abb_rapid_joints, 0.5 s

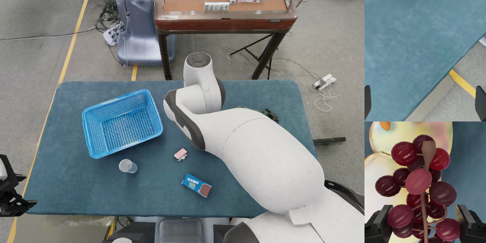R joints 19 26 -1 -105 1 130 105, 607 -45 145, -2 0 -100, -74 67 1, 52. L joints 24 -40 15 -152 11 112 35, 253 471 309, -1 0 -100, -75 -66 0, 85. Camera 271 -22 872, 36 4 -93, 3 -100 -3
T_ROB_R: MoveAbsJ [19.3,26.1,-1.2,-105.0,1.2,130.0,105.1], vmax, fine, tool0;
T_ROB_R: g_MoveTo 51.7;
T_ROB_L: MoveAbsJ [24.4,-40.5,14.8,-152.4,10.6,112.4,35.4], vmax, fine, tool0;
T_ROB_L: g_MoveTo 84.9;

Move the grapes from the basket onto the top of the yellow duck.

T_ROB_R: MoveAbsJ [20.9,27.8,-4.8,-107.4,3.1,135.0,126.4], vmax, fine, tool0;
T_ROB_R: g_MoveTo 52.0;
